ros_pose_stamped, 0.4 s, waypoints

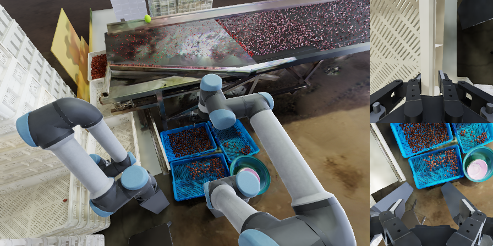R 250 -55 628, 3 0 -100, -3 -100 0, 85. L 109 544 205, 9 5 -99, -92 -37 -10, 20. Camera -191 16 1292, 56 3 -83, 5 -100 0
right_pose: {position: {x: 0.2497, y: -0.0546, z: 0.6284}, orientation: {x: 1.000, y: -0.014, z: 0.013, w: 0.001}}
right_gripper: {position: 0.0850}
left_pose: {position: {x: 0.1093, y: 0.5437, z: 0.2052}, orientation: {x: -0.828, y: 0.558, z: -0.026, w: 0.046}}
left_gripper: {position: 0.0202}

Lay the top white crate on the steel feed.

left_pose: {position: {x: 0.1326, y: 0.5530, z: 0.1776}, orientation: {x: -0.825, y: 0.560, z: -0.042, w: 0.067}}
left_gripper: {position: 0.0000}
